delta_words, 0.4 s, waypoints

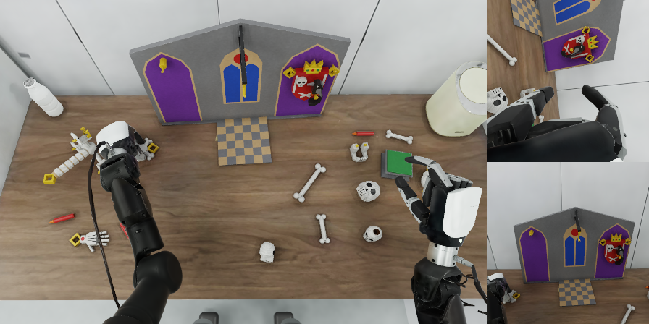R 320 601 250, -41 37 83, 11 -89 45, 38, tips -10 125 179, -7 184 173, -12 129 110, -34 125 105, -51 127 109. L -291 837 415, 39 92 9, -26 2 97, 32, tips 54 129 170, 49 183 164, 41 131 105, 62 128 97, 78 128 96. Camera 849, 0 91 41, 100 0 0

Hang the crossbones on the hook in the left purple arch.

R left 1 open 7t500501500i500500500m500500500 L right 0 tipaway 0 close 32t500501500
